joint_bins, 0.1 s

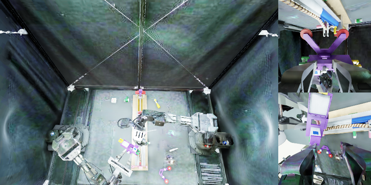R joints -6 15 -23 25 88 9, -43 4 275, -41 15 -90, 88 -20 -43, 42. L joints -45 21 6 68 95 59, -112 60 215, 84 -46 -28, 48 88 1, 30. Camera -208 17 1216, 45 -1 -89, 2 -100 2

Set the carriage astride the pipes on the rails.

129 127 128 129 127 135 178 128 128 127 127 129 128 0
